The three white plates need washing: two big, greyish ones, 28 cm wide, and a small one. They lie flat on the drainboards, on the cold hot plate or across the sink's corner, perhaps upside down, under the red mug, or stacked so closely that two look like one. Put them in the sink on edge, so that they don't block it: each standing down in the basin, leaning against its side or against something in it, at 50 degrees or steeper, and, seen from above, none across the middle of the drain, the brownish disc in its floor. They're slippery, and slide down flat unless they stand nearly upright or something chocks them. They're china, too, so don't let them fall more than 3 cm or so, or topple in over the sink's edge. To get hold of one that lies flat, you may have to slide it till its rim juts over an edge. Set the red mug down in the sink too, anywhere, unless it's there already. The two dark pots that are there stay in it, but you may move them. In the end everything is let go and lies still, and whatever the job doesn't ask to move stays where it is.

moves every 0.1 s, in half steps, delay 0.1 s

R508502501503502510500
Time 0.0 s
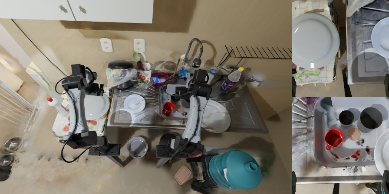C557 R565667365501587549600501497099 L427670369501589546600500497098

R518506502508502517500
R524508504510502525500
R519506506515498531500
R529506505519502532500
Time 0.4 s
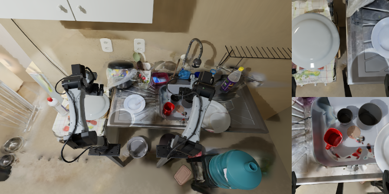C557 R570669364498587549599508490099 L427670369501589546600500497098

R544512502517506533500
R542512502517506529500
R546514502517508529500
R550520502517510531500
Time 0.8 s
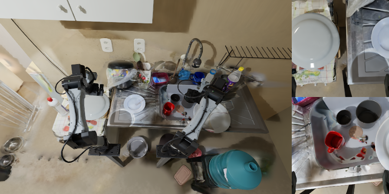C557 R579672362492584553596520482099 L427670369501589546600500497098

R548520502514510527500
R550522500516510527485
R550524496519510528485
R548522494518510526492
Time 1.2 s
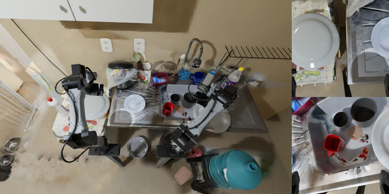C557 R590677359487581558589535471088 L427670369501589546600500497098

R549526492518510526489
R549528490521510528489
R547526490520512526494
R547530486520512526489
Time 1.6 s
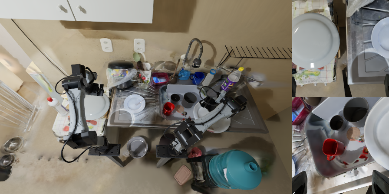C557 R600683355485576563580547463074 L427670369501589546600500497098

R547530484523514528489
R543528484522514526494
R543532482522514526489
R542534480525514528489
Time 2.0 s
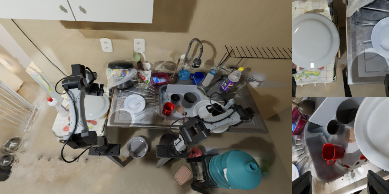C557 R610690350483571568569558457061 L427670369501589546600500497098

R540530480522514526494
R540536476523516528489
R538536475525518528489
R534532477524518526495
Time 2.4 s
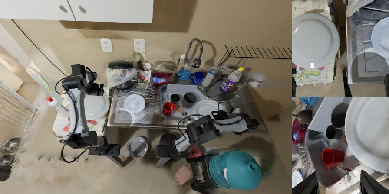C557 R618697345482565574558568454045 L427670369501589546600500497098

R536536475524518526494
R536538473527520528494
R532534475526518526500
R532538471527520528500
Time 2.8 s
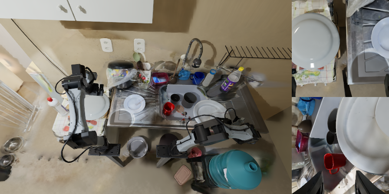C557 R625705339484558580544577453037 L427670369501589546600500497098

R534540471527522528500
R528534473526522526500
R529538469527524528500
R528534471526524526500
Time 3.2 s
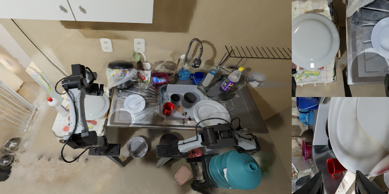C557 R630713333486552584530583454037 L427670369501589546600500497098

R528534471526524526500
R524528476524520522500
R520518482522516518500
R517510486517514515500
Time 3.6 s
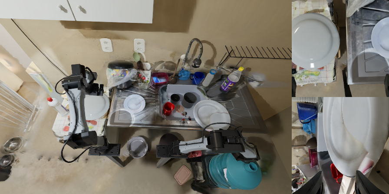C557 R634721327489545589515589457037 L427670369501589546600500497098

R517502490517512513500
R517496490515512511500
R515496493515512511500
R513496493515510511500
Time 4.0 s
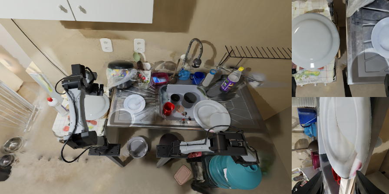C557 R636726324491542590509591459037 L427670369501589546600500497098

R513498493515510511500
R513498493513510511500
R510494495513510511500
R508488499513508509500
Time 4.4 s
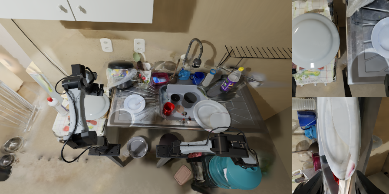C557 R637728323492541591506591460037 L427670369501589546600500497098

R508486501513508509500
R506486501513508509500
R506484501513508509500
R506484501513508509500
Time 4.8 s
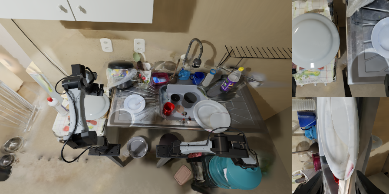C557 R638728322492540591506592460037 L427670369501589546600500497098

R502486502511506509500
R498488502509504507500
R494490503505502506500
R496494502
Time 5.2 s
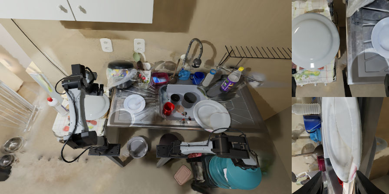C557 R639727322495536593503593464037 L427670369501589546600500497098

R496498500
hold
hold
hold
